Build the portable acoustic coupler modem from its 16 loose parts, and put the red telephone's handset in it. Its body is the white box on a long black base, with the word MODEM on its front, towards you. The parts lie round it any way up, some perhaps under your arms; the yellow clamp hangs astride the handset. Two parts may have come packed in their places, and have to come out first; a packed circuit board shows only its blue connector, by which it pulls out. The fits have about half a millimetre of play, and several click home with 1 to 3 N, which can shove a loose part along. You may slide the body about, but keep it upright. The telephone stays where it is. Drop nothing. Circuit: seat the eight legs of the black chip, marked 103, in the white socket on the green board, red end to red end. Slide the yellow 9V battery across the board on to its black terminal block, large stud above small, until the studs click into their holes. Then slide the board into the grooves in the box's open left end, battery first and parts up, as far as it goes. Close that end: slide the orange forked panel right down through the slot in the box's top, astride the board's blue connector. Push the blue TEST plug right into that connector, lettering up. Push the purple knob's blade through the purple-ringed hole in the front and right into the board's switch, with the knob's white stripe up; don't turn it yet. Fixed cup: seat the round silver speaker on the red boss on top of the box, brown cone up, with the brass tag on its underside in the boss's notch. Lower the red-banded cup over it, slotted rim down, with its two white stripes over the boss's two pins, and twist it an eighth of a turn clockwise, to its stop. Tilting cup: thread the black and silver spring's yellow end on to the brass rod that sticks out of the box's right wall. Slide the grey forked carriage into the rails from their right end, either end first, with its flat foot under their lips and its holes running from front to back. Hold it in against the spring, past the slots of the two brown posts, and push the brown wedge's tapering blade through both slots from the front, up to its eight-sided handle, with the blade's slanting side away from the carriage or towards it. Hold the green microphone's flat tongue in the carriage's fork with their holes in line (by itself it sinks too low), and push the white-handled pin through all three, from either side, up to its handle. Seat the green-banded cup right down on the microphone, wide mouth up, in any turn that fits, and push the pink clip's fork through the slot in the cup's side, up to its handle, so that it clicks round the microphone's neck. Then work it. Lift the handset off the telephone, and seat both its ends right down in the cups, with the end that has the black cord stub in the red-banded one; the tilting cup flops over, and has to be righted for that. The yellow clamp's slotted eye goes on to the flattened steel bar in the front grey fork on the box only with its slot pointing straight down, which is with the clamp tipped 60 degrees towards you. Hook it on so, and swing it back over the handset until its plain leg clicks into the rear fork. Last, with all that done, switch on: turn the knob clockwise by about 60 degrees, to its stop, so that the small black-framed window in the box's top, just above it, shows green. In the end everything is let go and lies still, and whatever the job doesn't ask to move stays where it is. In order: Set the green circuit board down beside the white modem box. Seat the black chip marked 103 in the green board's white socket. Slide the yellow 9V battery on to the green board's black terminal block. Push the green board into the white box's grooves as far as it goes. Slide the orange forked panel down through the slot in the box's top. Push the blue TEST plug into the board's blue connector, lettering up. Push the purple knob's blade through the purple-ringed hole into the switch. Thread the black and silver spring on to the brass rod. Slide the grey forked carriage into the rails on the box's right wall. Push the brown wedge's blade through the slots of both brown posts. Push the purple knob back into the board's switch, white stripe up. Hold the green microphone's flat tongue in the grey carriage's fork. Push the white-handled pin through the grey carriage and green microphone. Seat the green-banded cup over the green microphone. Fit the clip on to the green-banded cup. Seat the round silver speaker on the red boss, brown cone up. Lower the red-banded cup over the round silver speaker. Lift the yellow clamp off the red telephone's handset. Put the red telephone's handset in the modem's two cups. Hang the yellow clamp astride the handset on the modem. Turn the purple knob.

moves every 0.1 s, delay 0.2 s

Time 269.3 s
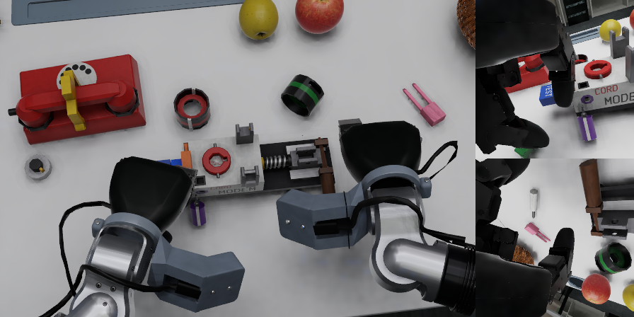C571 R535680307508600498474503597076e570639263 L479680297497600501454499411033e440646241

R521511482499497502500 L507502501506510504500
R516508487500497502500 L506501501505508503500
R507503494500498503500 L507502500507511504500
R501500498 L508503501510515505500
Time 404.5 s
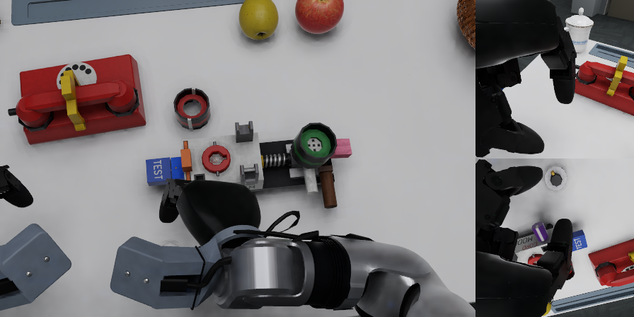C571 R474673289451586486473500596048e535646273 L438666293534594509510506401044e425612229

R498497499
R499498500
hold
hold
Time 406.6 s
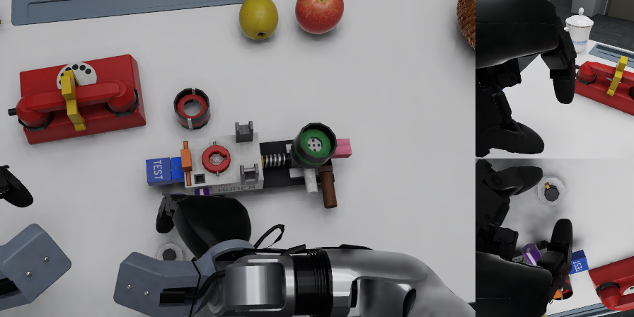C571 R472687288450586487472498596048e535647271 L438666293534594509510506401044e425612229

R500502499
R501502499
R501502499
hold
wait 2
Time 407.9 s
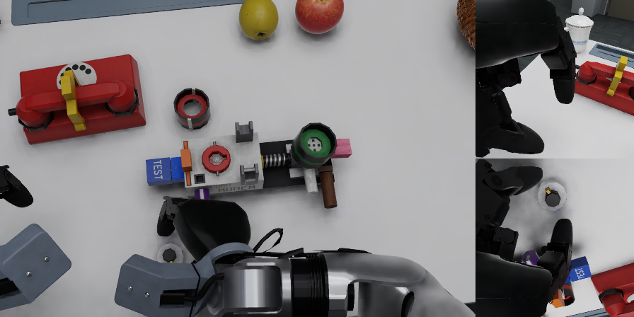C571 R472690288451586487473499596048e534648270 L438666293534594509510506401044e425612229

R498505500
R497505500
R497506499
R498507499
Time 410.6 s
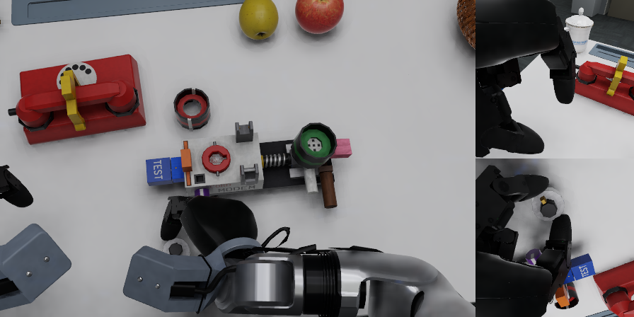C571 R474686288442579480475505597033e540648270 L438666293534594509510506401044e425612229

R505477497483503520490
R506477498484503520490
R507476498484503520490
R508476499484504520490
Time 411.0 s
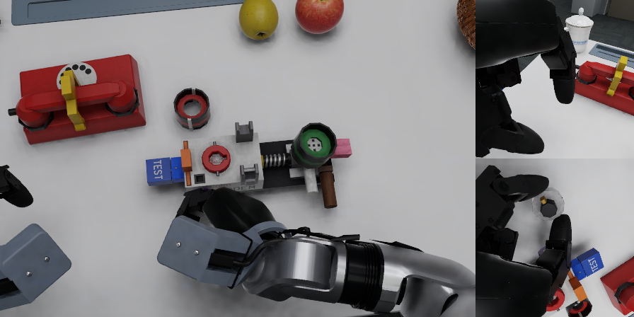C571 R477679287427561469476520595033e548648269 L438666293534594509510506401044e425612229

R509475499483504520490
R510475500484503520490 L511506499503504495500
R511475500484503520490 L523512497506508490500
R510476500485503519490 L534508496507510487500
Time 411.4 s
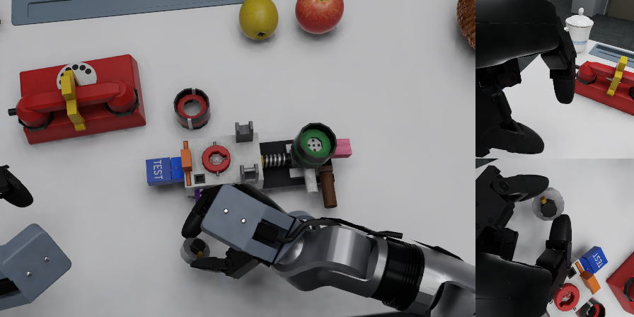C571 R482672287416539462475534591033e556647266 L439666293536593510510507401044e425613228

R510476500486503519490 L540502494506510488500
R508480501489503515490 L535496496505508490500
R509481502490503514490 L537491497506509490500
R509481501489503515490 L538489498507509489500
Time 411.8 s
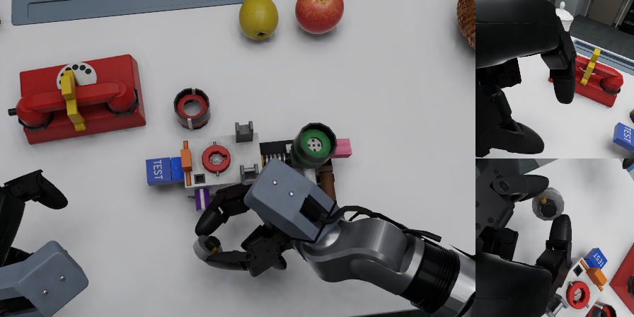C571 R486666287410517461471544585033e561646263 L451667292549586514502515401044e426619227

R509482501490503513490 L536489498506508490500
R510481501489503514490 L537489498506508489500
R511480501488502515490 L539487497506509489500
R511483502489503514490 L535489497506508490500
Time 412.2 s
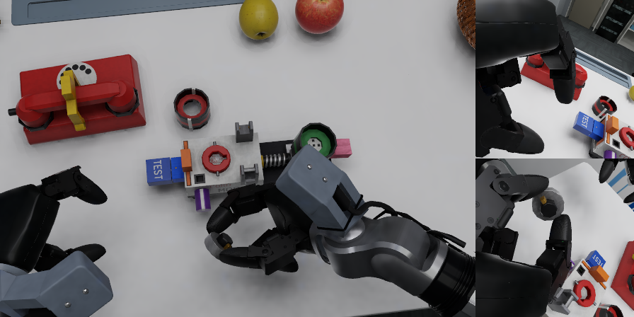C571 R489661287407501462467550580033e565646260 L462663293560579516495523403044e427623227

R511482503489503515490 L536488496506509489500
R513481503487504516490 L538487496507510488500
R511485503489503513490 L532489496505509490500
R513484504488503514490 L532489495506510489500
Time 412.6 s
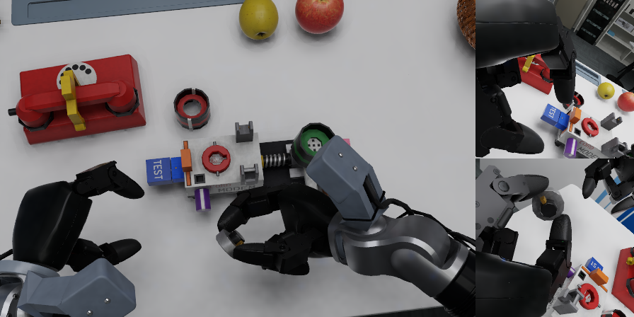C571 R494656287408482465461556573033e568645257 L473658293571569517491532406044e428628228

R515482504487504515490 L535488496507511487500
R518481504484505518490 L539487496508513485500
R517480504484505519490 L537490495508513485500
R516482505483505519490 L537495495507512486500
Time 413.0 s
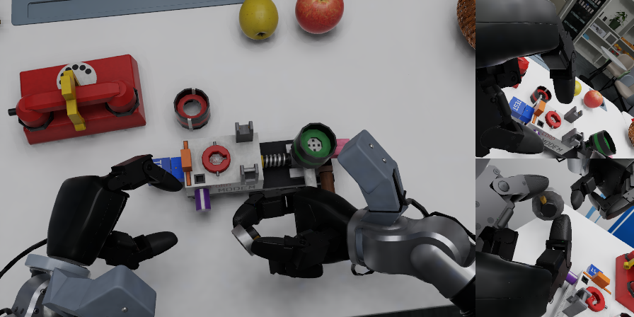C571 R498651288411463472455560566033e570644254 L484654294581557515486543411044e431635231

R516483506483504519490 L538498495507512487500
R515486507483504519490 L527501495504509492500
R515488507483505519490 L515501494502506496500
R512492508483505519490 L506500494500503499500
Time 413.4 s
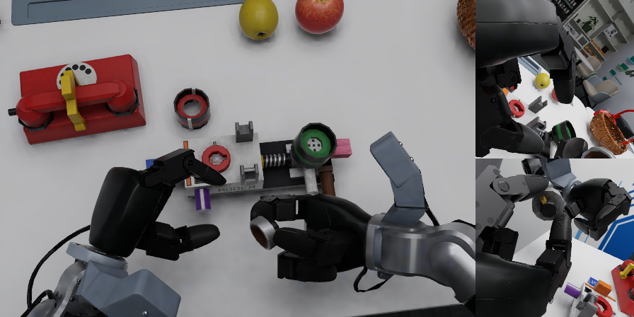C571 R504646289421440487444562554033e571644251 L495652294589544510484553417044e436642235

R510495509483505520490 L506497496501502498500
R504503512483504520490 L506497496
R501510513482504519490e479517498 L506497496
R496516512486503515490e477518500 L504497497
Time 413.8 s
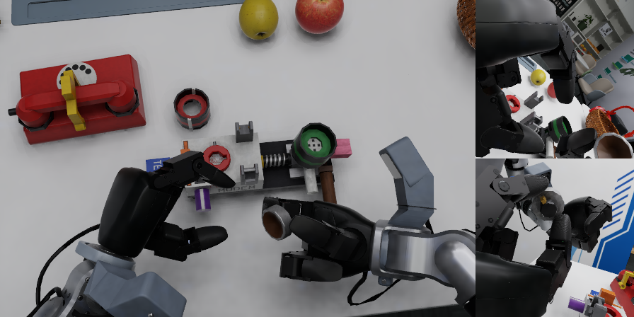C571 R506645292433426501434559547033e569646250 L495653293590543510483553417044e437643235

R496516511490503510490 L503497498
R497517509494502504490 L502498499
R496513506495502504490
R497510505496501504490
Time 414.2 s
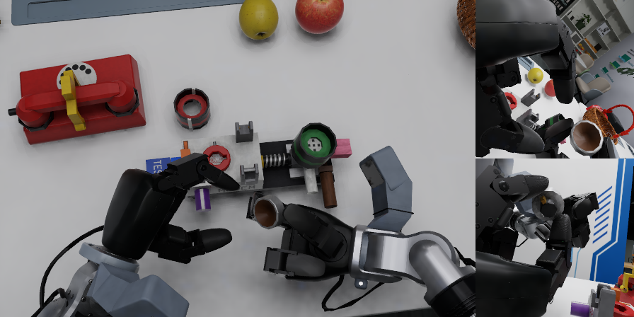C571 R504651296444418513428556540033e562650251 L496652292590542508483553417044e437643235

R497508504497502504490
R498507504497501503490e491504501
R498506504497501503490
R499506505497501503490
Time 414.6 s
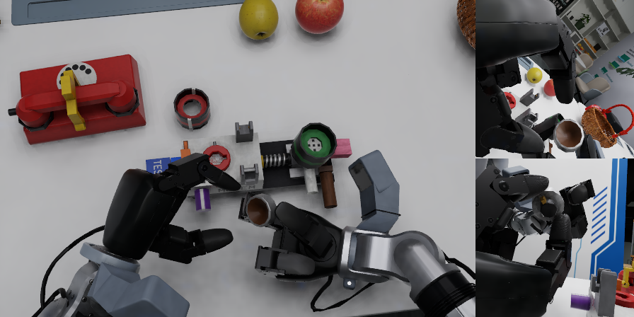C571 R502654297446417516426555539033e559652252 L496652293590542508483553417044e437643235

R500505504498501502490
R500502503498501502490
hold
hold
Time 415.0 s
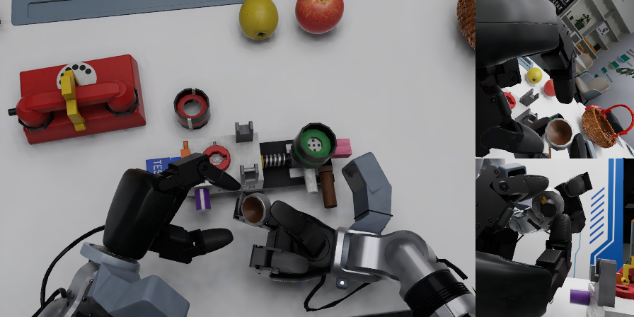C571 R502656298447417518426555538033e557652252 L496652293590542508483554417044e437643235

hold
hold
hold
hold
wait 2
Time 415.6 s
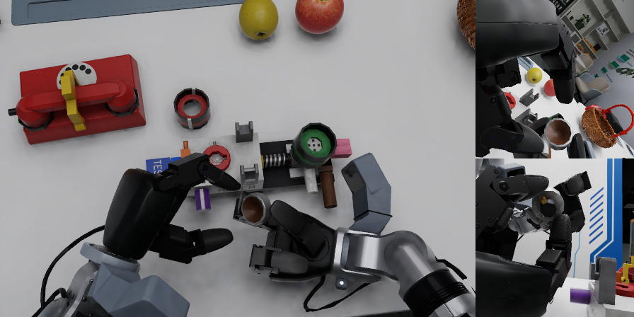C571 R502656298448417519425555538033e557652252 L496652293590542508483554417044e437643235

hold
hold
L505503500
L510505501499499500500
L508505501
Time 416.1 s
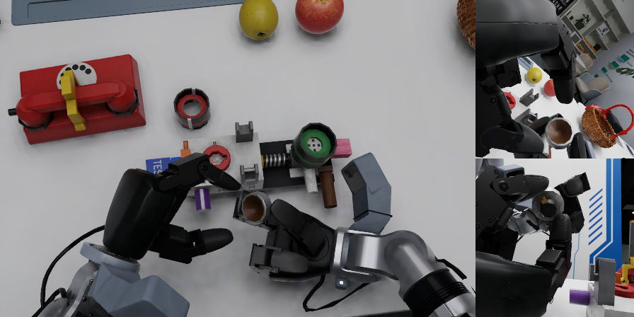C571 R502656298448417519425555538033e557652252 L497652293591542508483554417044e437644235

L507507501499498502500
L507506500499498501500
L509505500
L506504500
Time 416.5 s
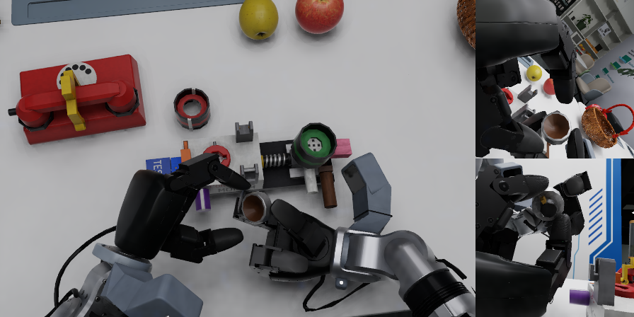C571 R502656298448417519425555538033e557652252 L500653293590542510485553417044e439645236

L506504500
L506504500
L507505500
L506506500
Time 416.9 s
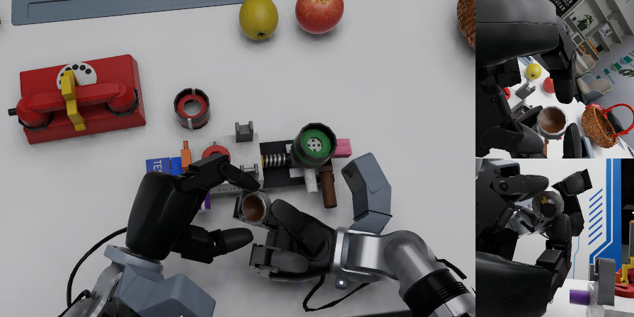C571 R502656298448417519425555538033e557652252 L503654293591541510485553416044e441647236

L503505500
L501503500
L500502500
hold
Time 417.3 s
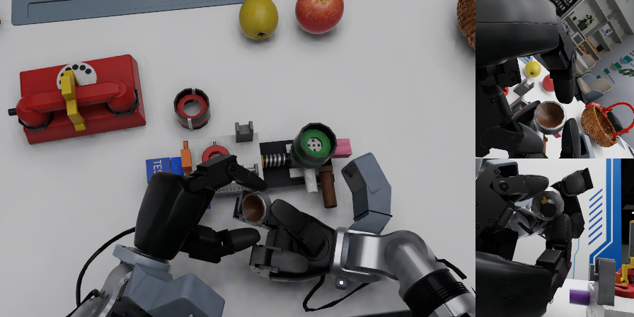C571 R502656298448417519425555538033e557652252 L504655293590542510485553416044e442648237

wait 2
L500501500500499501472
L500501500500499501472
L500500500500500500478
L501499499500501499487
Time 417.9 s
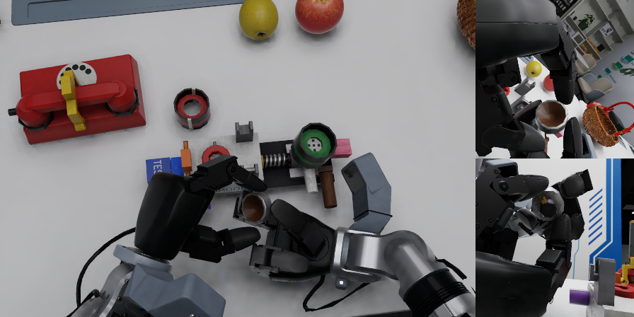C571 R502656298448417519425555537033e557652252 L503656294590543511485552416033e442648237

L501500499500501499487
L501500499500500500487
hold
hold
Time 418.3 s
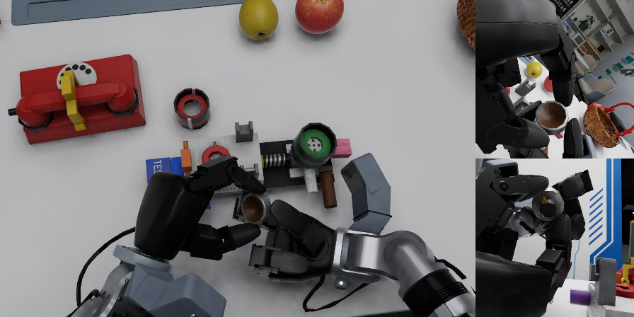C571 R502656298448417519425555538033e557652252 L503656294590542511485553416033e442648237

hold
hold
R500501500500500500520
R500500500500500500520 L500500500
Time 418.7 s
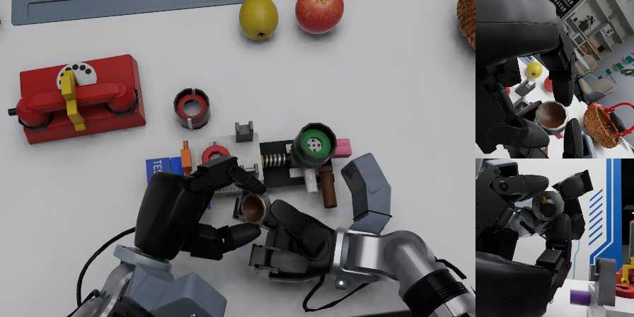C571 R502656298448416519425555538033e557652252 L504656294590543511485553416033e442648237

R500501500500500500515
R500500499500500500510 L498500501
R505508498500500500508 L495495502
R510515497500500500506 L492490503
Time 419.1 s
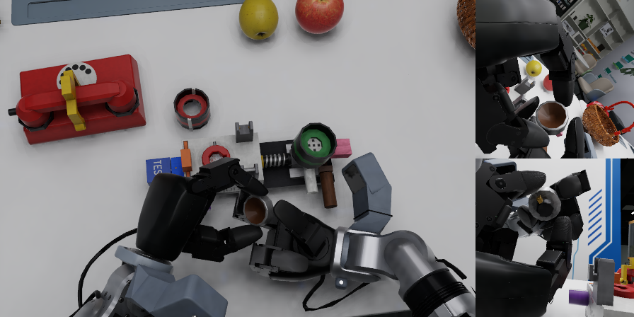C571 R502656299449416519425555538042e557652253 L504656293590542510485552416033e442648237

R511515496506498494505 L488497516497497505490
R510509497511496489505 L486508528492494510490
R506503498511496490505 L489510526493494510490
R506500498512496490505 L487514528491492512490
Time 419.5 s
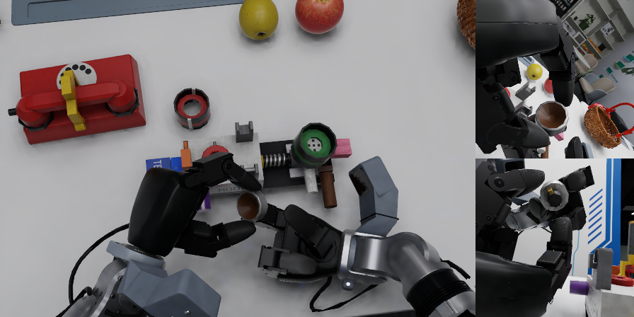C571 R506659298445417514427555541043e558652253 L501655297588547510483550415033e441647239

R507497498514496488500 L486516531490491514490
R506498499512497490500 L488513527492492511490
R507496499513496490500 L488514525491492512490
R509495500515496488500 L488514526490491514490
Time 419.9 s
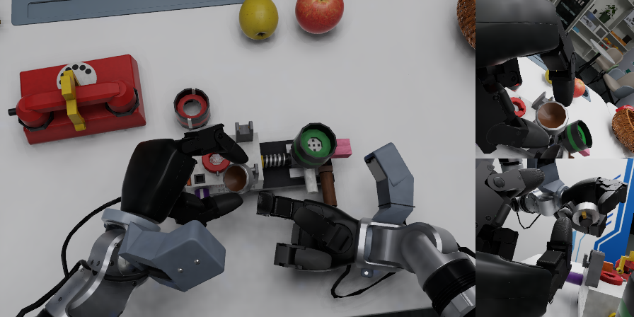C571 R508658297436423500432557546044e562649255 L498660306579560511484538409033e441646245

R512492500518495485500 L488514527488489517490
R513491500518495485500 L488515523487489518490
R514490501519496485500 L489515518488488519490
R515490502519496485500 L491512515489489519490
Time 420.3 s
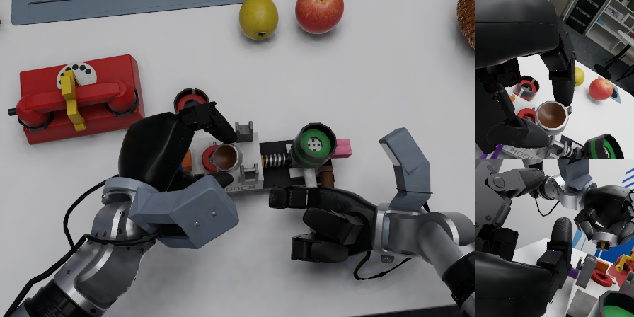C571 R511656297425437482438558553044e567645256 L495665314566575508488520403033e443645253

R516489502520496485500 L493512510488489519490
R517488503520496484500 L493511507489489519490
R519487503520496484500 L494512505492491515490
R519486504520496485500 L493513505496493510490
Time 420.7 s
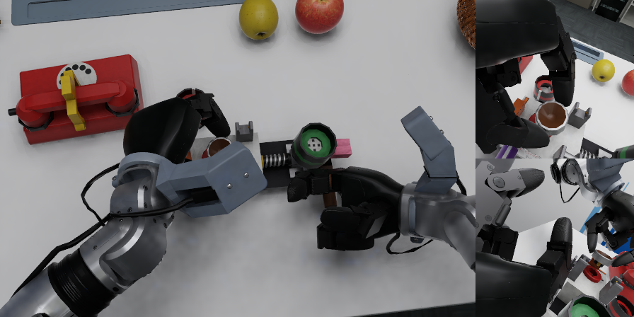C571 R515653296418453467444556561044e572640257 L494669316551586502495505400033e446644260

R520486504520496485500 L493508505499495506490
R520485504520496485500 L494501506501497503490
R521485505521496485500 L495497507502498502490
R521484505521496485500 L496495507503498501490
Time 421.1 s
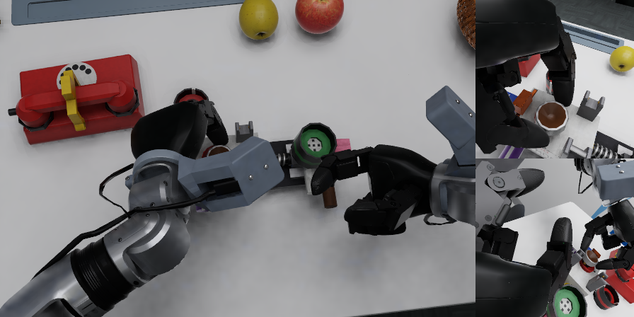C571 R522649296414478454449550570044e578633257 L493674315544590498499498400033e449644263

R521484505521497484500 L496495507503498501490
R522484506521497484500 L496495507503498501490
R522484506521496484500 L497495506
R523485506521496484500 L498497505
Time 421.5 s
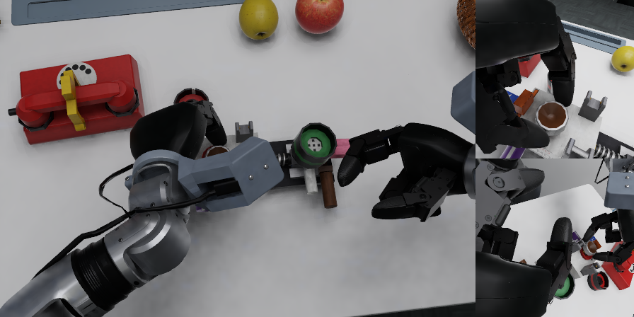C571 R528645296415504447453541578044e581625256 L493673316543590499500500400033e449644263

R523485506521496484500 L499498503
R522486506521497485500 L499499502
R515489506515498489500
R514490506515498489500
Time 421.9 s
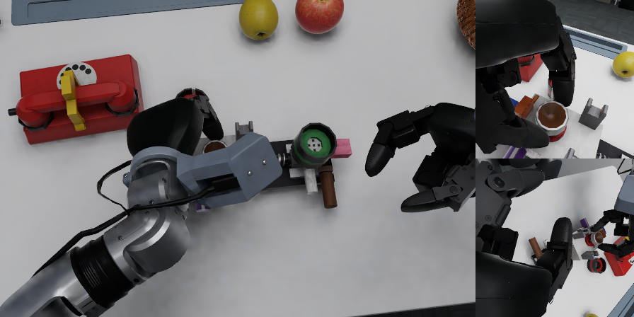C571 R534642296420525445454533583044e583620254 L492673317543590501501501400033e449644263

R514490506515498489500
R515490506515499489500
R513492506516499489500
R512493507516499488500
